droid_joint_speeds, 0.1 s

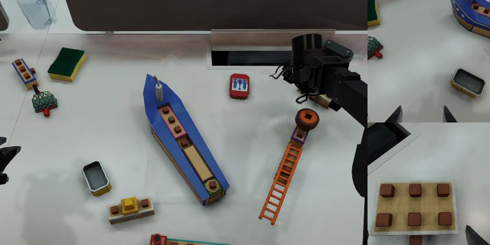R joints 5 133 108 -30 32 38, 577 -338 63, 51 -48 -72, -67 -74 2, 87. L joints 25 62 50 -38 39 40, 305 322 188, 67 -37 -64, -48 -88 0, 35. Camera -3 -8 719, 57 2 -82, 3 -100 0

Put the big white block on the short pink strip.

[-0.06, 0.13, 0.11, 0.06, -0.04, -0.06, 0.00, 0.00, 0.00, 0.00, 0.00, 0.00, 0.00, 0.59]
